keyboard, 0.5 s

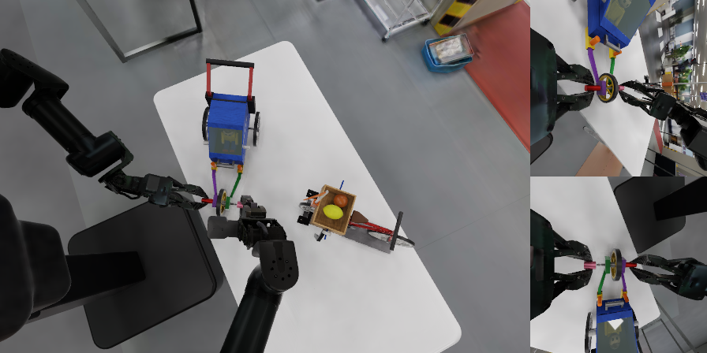R -74 846 116, -28 86 42, 11 -41 91, 20. L -200 850 134, 82 56 -10, -13 1 -99, 15. Camera 899, 0 97 24, 100 0 0

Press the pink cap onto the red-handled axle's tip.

R> a13 w2 x20 L> r1 x15
